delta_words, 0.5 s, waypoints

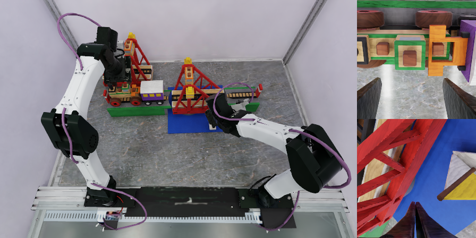R 109 759 452, -1 72 69, 34 66 -68, 0. L -254 634 539, 0 87 49, 100 -1 2, 55. Camera 850, -3 87 49, 100 3 0

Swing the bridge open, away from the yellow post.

R right 42 up 16 away 16 tipnear 2 L open 1
